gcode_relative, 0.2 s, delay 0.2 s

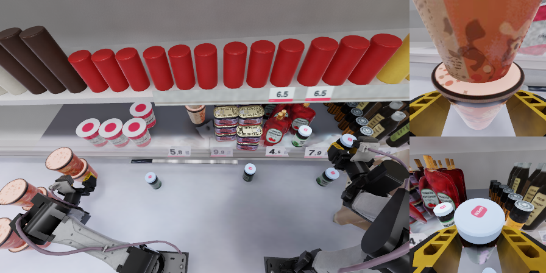R 382 -417 116, 98 -3 -19, -3 -100 -1, 44. L 310 650 -24, 99 13 -5, 14 -99 1, 80. Camera 26 9 700, 56 10 -82, 5 -100 -8

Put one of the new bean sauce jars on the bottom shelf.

T1 G91 G1 X15.6 Y-2.0 Z-0.9 A0.0 B0.0 C0.0 S37.7
T2 G91 G1 X2.2 Y-13.4 Z7.5 A0.2 B0.1 C-0.1 S74.4
